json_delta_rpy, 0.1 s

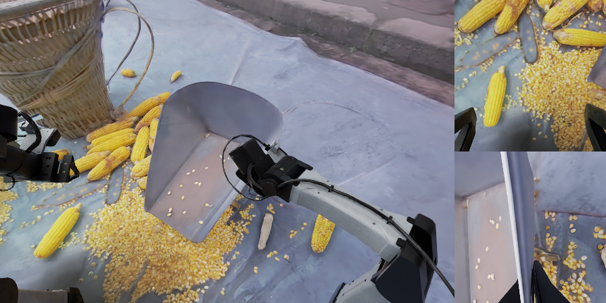R 334 -127 241, 72 1 -70, -43 -77 -46, 3. L 277 399 305, 47 1 -88, 1 -100 -1, 98. Camera -119 -35 798, 70 -2 -72, -1 -100 2

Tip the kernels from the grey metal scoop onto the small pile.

{"right": {"position": {"x": -1.1, "y": 1.9, "z": -0.7}, "rotation": {"roll": -0.1, "pitch": 0.1, "yaw": 0.4}, "grip": 0.00}}
